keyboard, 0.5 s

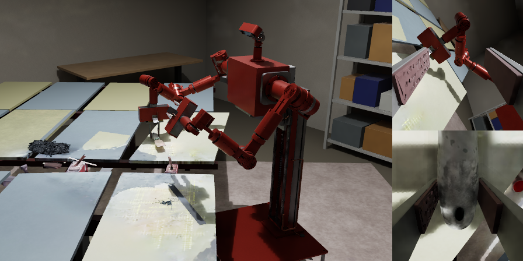R -228 800 2109, -1 100 1, -96 0 -29, 37. L -104 537 1753, -31 1 95, 55 -82 18, 56. Camera 827, 0 34 94, 100 0 0

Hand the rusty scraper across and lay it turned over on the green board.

R> a1 f4 z23 L> x1
